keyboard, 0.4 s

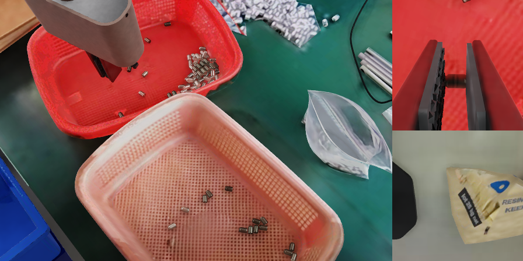R 263 477 -114, -1 100 -2, 62 -1 -78, 82. L -131 541 418, 7 99 14, 87 1 -50, 9. Camera 599, 0 87 50, 100 1 0

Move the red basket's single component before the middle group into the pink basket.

L> d29 r82 s54 i2 e5 l1 x4
